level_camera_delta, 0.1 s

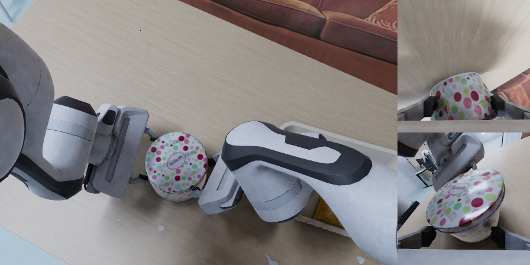R 13 818 278, -75 66 7, 37 33 87, 78. L -114 825 324, 82 57 -5, 29 -33 90, 78. Camera 873, 0 90 43, 100 0 0

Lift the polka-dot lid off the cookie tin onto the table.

R474490498482496510500 L523481494520501489500
